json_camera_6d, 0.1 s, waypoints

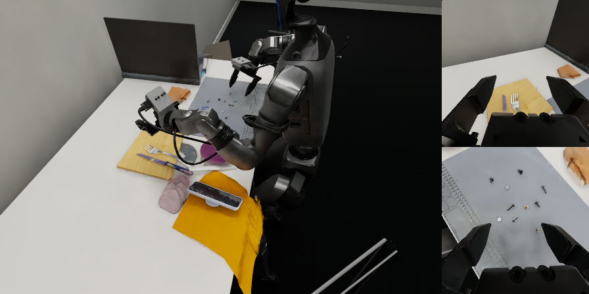R 70 -226 1123, -46 86 24, -67 -51 54, 81. L -204 -92 824, -72 -20 66, 63 -58 51, 82. Camera 670, 0 -72 -69
{"right": {"position": [0.070, -0.226, 1.123], "rotation": [-0.587, -0.088, -0.805, -0.668, -0.509, 0.543], "gripper": 0.081}, "left": {"position": [-0.204, -0.092, 0.824], "rotation": [-0.278, -0.790, -0.547, 0.633, -0.579, 0.514], "gripper": 0.082}}

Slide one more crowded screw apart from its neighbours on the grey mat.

{"right": {"position": [0.081, -0.245, 1.131], "rotation": [-0.577, -0.106, -0.810, -0.667, -0.511, 0.542], "gripper": 0.081}, "left": {"position": [-0.204, -0.092, 0.824], "rotation": [-0.277, -0.790, -0.547, 0.634, -0.578, 0.513], "gripper": 0.082}}
